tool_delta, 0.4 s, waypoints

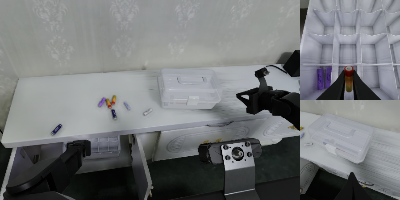R 381 504 515, -43 58 70, 85 -1 52, 0. L -223 944 528, -10 76 64, 99 0 15, 12. Base. Camera 1022, 9 73 67, 99 -12 0

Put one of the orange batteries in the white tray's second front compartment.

R500500500 L493500503500499500488 B500500500
